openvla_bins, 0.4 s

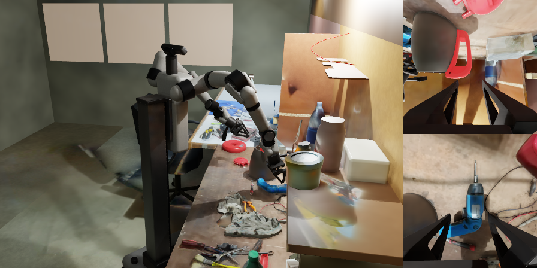R 375 209 1741, 32 87 37, 13 34 -93, 76. L 249 0 1983, 82 57 12, 10 -34 94, 48. Base. Camera 868, 0 -94 -34

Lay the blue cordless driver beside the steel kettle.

131 93 113 126 129 126 215 128 128 128 128 128 128 141 128 128 128
